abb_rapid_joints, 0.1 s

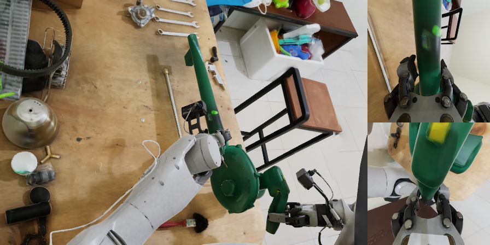R joints -153 -40 145 -111 18 -40 72, 181 -372 168, 21 72 -66, 37 -68 -63, 34. L joints 52 -114 -41 -54 18 29 -18, 434 -296 118, 44 -69 -58, 2 -64 77, 53. Camera 136 208 863, 37 -43 -82, -18 -90 40
T_ROB_R: MoveAbsJ [-152.8,-40.0,144.9,-111.4,18.1,-39.9,72.5], vmax, fine, tool0;
T_ROB_R: g_MoveTo 34.0;
T_ROB_L: MoveAbsJ [52.4,-113.8,-41.3,-54.3,18.5,29.2,-18.3], vmax, fine, tool0;
T_ROB_L: g_MoveTo 53.1;

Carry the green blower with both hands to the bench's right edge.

T_ROB_R: MoveAbsJ [-151.8,-40.0,141.9,-108.7,15.4,-42.0,70.9], vmax, fine, tool0;
T_ROB_R: g_MoveTo 0.0;
T_ROB_L: MoveAbsJ [51.6,-115.6,-40.5,-48.7,17.8,26.1,-16.2], vmax, fine, tool0;
T_ROB_L: g_MoveTo 13.0;
